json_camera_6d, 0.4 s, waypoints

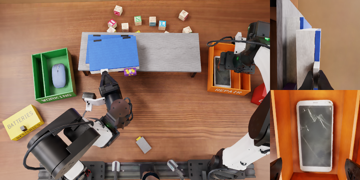R 366 -88 875, -2 11 99, 99 13 0, 77. L -106 -54 812, -33 -87 36, -4 -37 -93, 7. Camera 902, -2 -31 -95
{"right": {"position": [0.366, -0.088, 0.875], "rotation": [0.128, -0.985, 0.112, 0.992, 0.129, 0.001], "gripper": 0.077}, "left": {"position": [-0.106, -0.054, 0.812], "rotation": [-0.943, 0.319, -0.090, -0.036, -0.370, -0.928], "gripper": 0.007}}

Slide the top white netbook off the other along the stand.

{"right": {"position": [0.366, -0.089, 0.875], "rotation": [0.131, -0.985, 0.116, 0.991, 0.132, -0.002], "gripper": 0.077}, "left": {"position": [-0.108, -0.054, 0.812], "rotation": [-0.939, 0.332, -0.092, -0.041, -0.373, -0.927], "gripper": 0.024}}
